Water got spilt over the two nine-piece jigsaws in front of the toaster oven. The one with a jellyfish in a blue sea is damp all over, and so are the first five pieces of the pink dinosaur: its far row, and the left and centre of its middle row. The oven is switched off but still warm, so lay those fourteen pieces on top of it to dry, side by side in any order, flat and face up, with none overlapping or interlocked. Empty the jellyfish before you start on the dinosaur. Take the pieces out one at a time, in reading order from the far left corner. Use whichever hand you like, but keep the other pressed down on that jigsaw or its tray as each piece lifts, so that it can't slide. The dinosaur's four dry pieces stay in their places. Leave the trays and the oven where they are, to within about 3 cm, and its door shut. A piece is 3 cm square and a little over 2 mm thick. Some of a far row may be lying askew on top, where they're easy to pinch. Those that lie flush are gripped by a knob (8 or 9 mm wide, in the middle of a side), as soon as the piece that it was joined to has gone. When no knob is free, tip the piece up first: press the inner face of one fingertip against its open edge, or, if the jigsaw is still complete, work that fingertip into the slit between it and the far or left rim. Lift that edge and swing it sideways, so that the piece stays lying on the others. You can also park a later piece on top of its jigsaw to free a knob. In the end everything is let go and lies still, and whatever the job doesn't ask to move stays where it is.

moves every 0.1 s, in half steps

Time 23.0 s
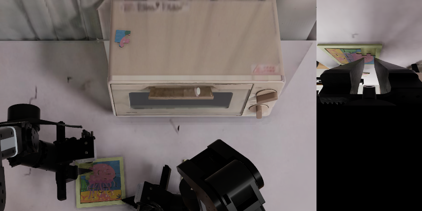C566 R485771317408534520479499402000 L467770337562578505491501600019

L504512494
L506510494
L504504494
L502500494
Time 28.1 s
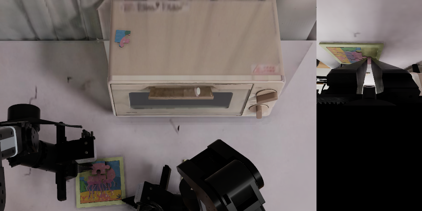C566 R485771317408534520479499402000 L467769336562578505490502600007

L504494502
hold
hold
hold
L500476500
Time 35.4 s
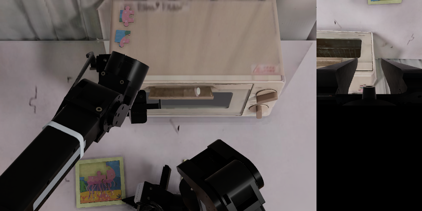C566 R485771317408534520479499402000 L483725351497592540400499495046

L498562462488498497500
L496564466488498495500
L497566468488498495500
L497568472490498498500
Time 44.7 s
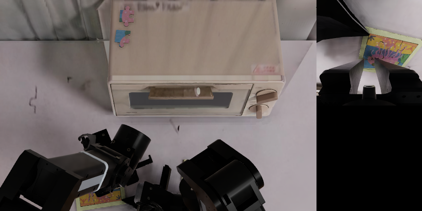C566 R485771317408534520478500402000 L479771329490597522408500461020

L496508496
L496506496
L496506494
L496504494
L496504494
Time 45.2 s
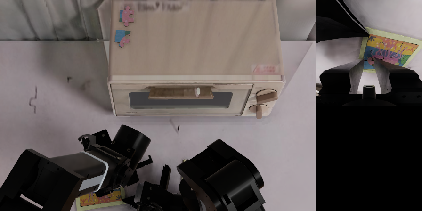C566 R485771317408534520478500402000 L479771329490597522408500461020

L496504496
L498502496
hold
hold
L500500500500500500479
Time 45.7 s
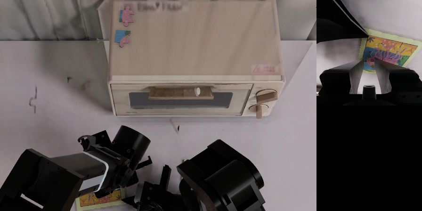C566 R485771317408534520478500402000 L479771329490597522408499461014

L500500500500500500479
L500500498500500500492
L500500498500500500493
L500500498500500500493
L500500500500500500493
L500498500
L502496502
L502486502
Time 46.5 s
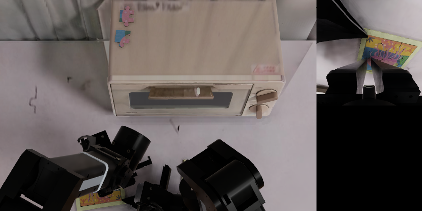C566 R485771317408534520478500402000 L479771329489597521408499461007

L502476502
L502480506
L502490506
L502498504
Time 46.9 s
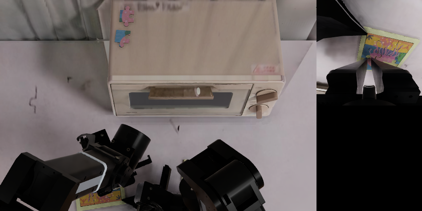C566 R485771317408534520478500402000 L479769329490597521408499461007

L502496504
L502496504
L502496504
L502498504
L502498504
L502498504
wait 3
L500476500
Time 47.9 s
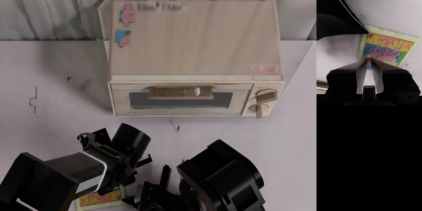C566 R485771317408534520478500402000 L479768329490597522408499461007

L500452500
L505422520502506500493
L508410534502514502493
L508404544502518502493
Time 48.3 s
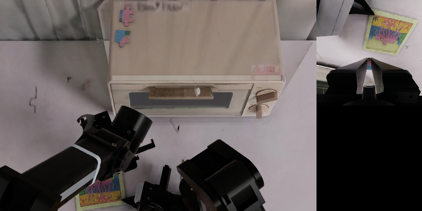C566 R485771317408534520478500402000 L481753335491596525406501465007

L506404542500520504493
L506406540500522504493
L508404540500522502493
L510406540500522502493
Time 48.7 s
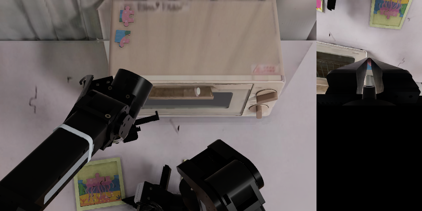C566 R485771317408534520478500402000 L482733345493595529403501476007

L512406541500522502493
L512416545498522502493
L512424549498522502493
L509454556498520502493
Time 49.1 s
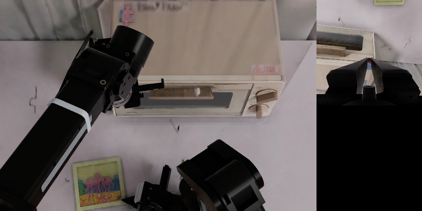C566 R485771317408534520478500402000 L485716356496595532401501487007

L509480562498518502493
L506502540496514502493
L508508544498514500493
L511510559500514500493
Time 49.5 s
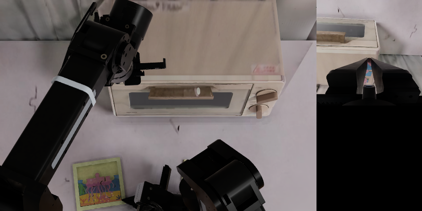C566 R485771317408534520478500402000 L486715367498594533400500495007

L510512544500510500493
L505524520496508500493
L507526514498506498493
L507530514
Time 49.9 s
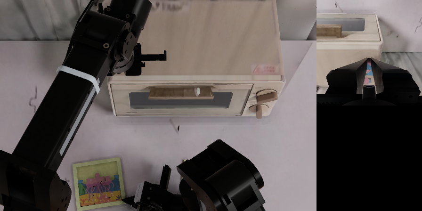C566 R485771317408534520478500402000 L486718372498595532400499498007

L506532510
L506522504
L506510502
L506502504502504498514
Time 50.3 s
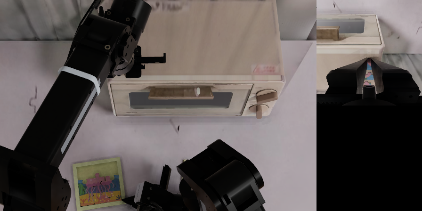C566 R485771317408534520478500402000 L486721372498595532400499498008

L506502502500504498513
L506494502500502498510
L506486502
L504466500
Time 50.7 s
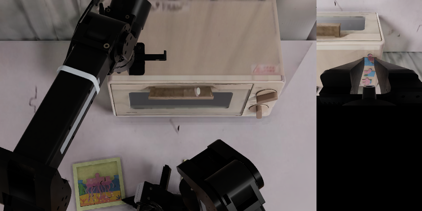C566 R485771317408534520478500402000 L486718373499594533400500499019

L504454496
L502470494
L502494494
L502510496
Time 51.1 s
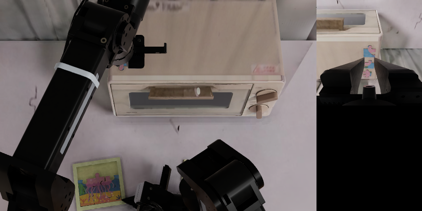C566 R485771317408534520478500402000 L486713373499594533400499499019

L504508498
L504504500
L504504500
L504504500
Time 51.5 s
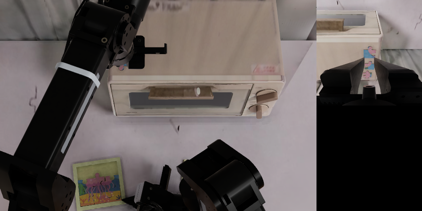C566 R485771317408534520478500402000 L486713373499595532400499499019

hold
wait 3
L491498470
L485498441502496500500
L485488437506494498500
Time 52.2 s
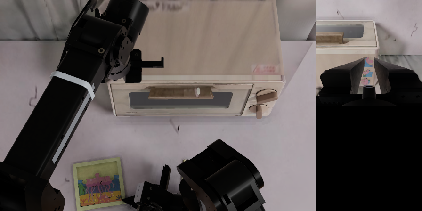C566 R485771317408534520478500402000 L485714364499595530400499498019

L486500447510492498500
L478520445508492500500
L478528449508492502500
L480536461510492502500
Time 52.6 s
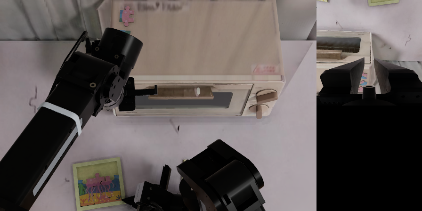C566 R485771317408534520478500402000 L481719352498595532400499494019

L481548469510492500500
L481552473508492500500
L483554479508492500500
L483556483508492500500
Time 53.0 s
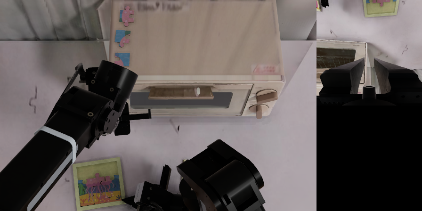C566 R485771317408534520478500402000 L478730346496594534400499490019

L483556483508494500500
L481556483508494500500
L481558483510494500500
L481558483508492502500
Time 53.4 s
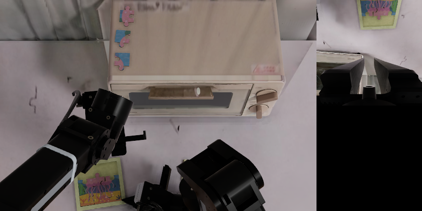C566 R485771317408534520478500402000 L476743340495594535401499488019

L481558483508492502500
L481560483508492500500
L481560483508494500500
L481558485508494500500
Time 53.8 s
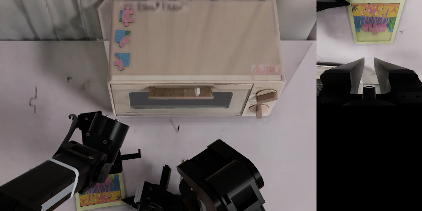C566 R485771317408534520478500402000 L473756335494593536401500484019

L481554485508492502500
L483546487508492502500
L484536491508494502500
L490516500506496500500
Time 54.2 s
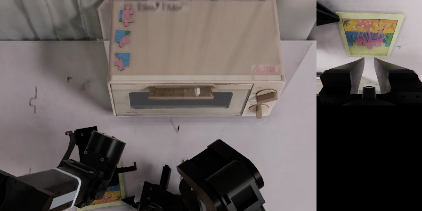C566 R485771317408534520478500402000 L470765332492592538402500481019

L494514504
L496518504
L494522500
L494516502
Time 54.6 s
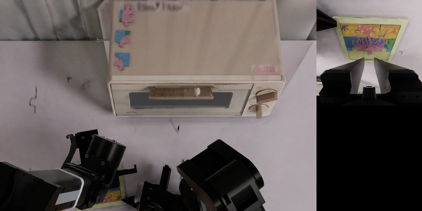C566 R485771317408534520478500402000 L470768332492592539402500481019

L496512502
L496512502
L494514500
L494514500
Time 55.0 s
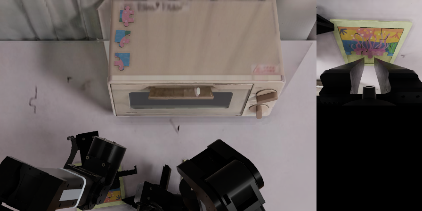C566 R485771317408534520478500402000 L470771332493592539402500481019

L494508500
L494500502
L494500500
L494500498
L494500500
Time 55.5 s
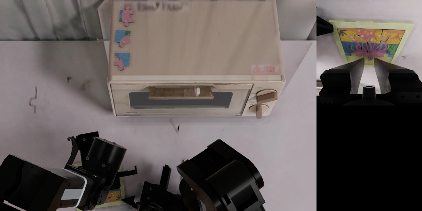C566 R485771317408534520478500402000 L470772332493592539402500481019

L494500500
L494500500
L494500498
L496500498
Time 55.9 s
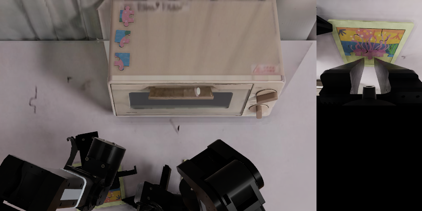C566 R485771317408534520478500402000 L470772333492591540402501480019

L496500498
hold
hold
hold
L500500498500500500480
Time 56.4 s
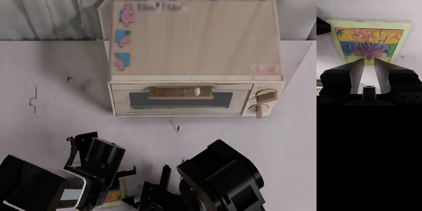C566 R485771317408534520478500402000 L470772332492591540402500480013

L500500498500500500480
L500498502500500500492
L502496504500500500493
L502494502500500500493
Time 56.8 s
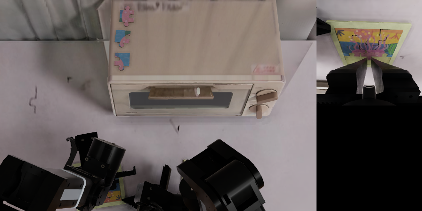C566 R485771317408534520478500402000 L470772332492592539402499480007

L502490502500500500493
L500488504
L500488504
L502492504
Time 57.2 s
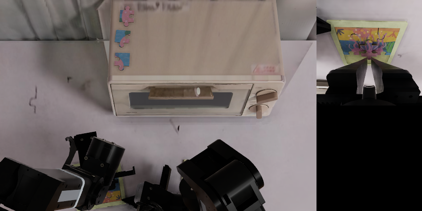C566 R485771317408534520478500402000 L469770332491592538402499480007

L504494508
L506496508
L504496508
L504496506
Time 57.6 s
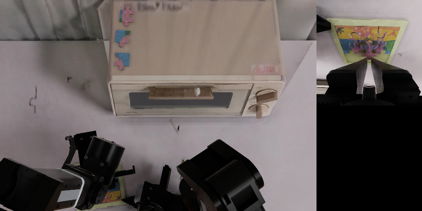C566 R485771317408534520478500402000 L469770332491592539402499480007

L504496504
L504496504
L502498504
L502498502
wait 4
L522500501
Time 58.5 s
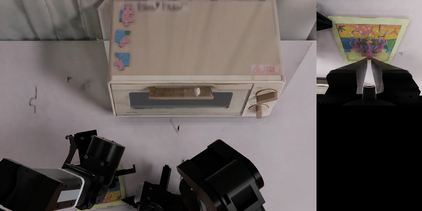C566 R485771317408534520478500402000 L470770333491591540402499480007

L540500502
L534502500
L516510497
L510518496
